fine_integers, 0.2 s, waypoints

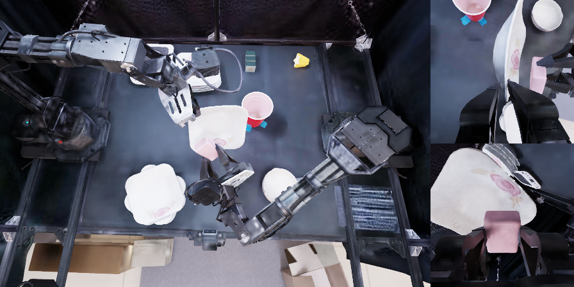R -116 1 209, 91 40 -12, -40 72 -57, 35. L -37 38 278, 4 -41 -91, -92 -37 13, 8. Camera -314 -22 805, 35 2 -94, 3 -100 -1
-11569,100,20939,-8360,14738,-1471,3510,-3704,3799,27810,23308,-15306,3719,832

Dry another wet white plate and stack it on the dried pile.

-11282,188,21038,-8324,14732,-1484,0,-3480,3490,28277,23245,-15170,3923,0
